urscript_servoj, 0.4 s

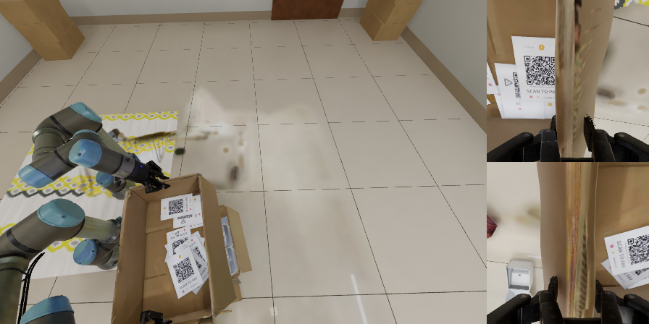R joints 39 -82 59 -81 -74 -51, 529 -526 507, 36 2 -93, -5 100 0, 43. L joints 38 -93 72 -84 -69 -54, 492 -38 512, 43 5 -90, -11 99 0, 33. Camera 781 -407 1227, 5 51 -86, 99 -13 -2
servoj([0.6871, -1.4278, 1.0296, -1.4145, -1.2886, -0.8815]) # right
rq_move(129) # right
servoj([0.6717, -1.6296, 1.2591, -1.4612, -1.2045, -0.9413]) # left
rq_move(160) # left

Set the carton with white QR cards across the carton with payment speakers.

servoj([0.6874, -1.4050, 0.9724, -1.3653, -1.2895, -0.8890]) # right
rq_move(46) # right
servoj([0.6717, -1.6198, 1.2182, -1.4333, -1.2037, -0.9423]) # left
rq_move(45) # left
